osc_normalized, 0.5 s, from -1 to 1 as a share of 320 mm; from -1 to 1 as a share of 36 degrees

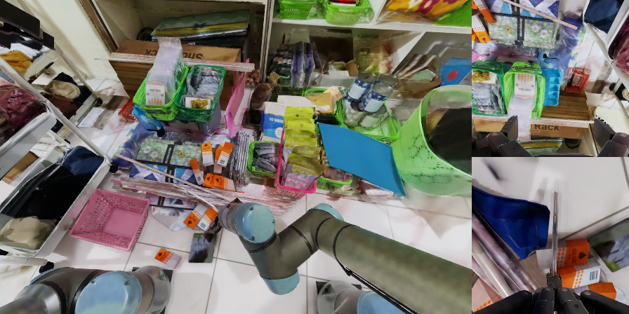R 246 83 76, 26 35 -90, -80 60 0, 2. L 440 441 551, 55 0 -84, -1 100 0, 87. Camera 77 0 750, 51 6 -86, 7 -100 -3

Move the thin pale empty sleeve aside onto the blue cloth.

[-0.016, -0.002, 0.093, 0.000, 0.000, 0.000, 0.97, 0.000, 0.000, 0.000, 0.000, 0.000, 0.000, -0.99]
